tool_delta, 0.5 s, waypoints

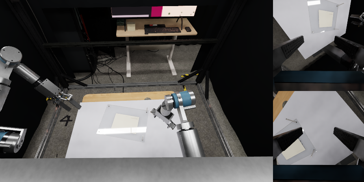R 159 754 379, 10 96 25, 75 9 -65, 93. L -342 627 390, 52 84 -15, 82 -54 -20, 93. Base. Camera 872, 0 77 64, 100 0 0

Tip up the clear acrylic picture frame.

R351473477485472532500 L445574483467455501500 B500500500
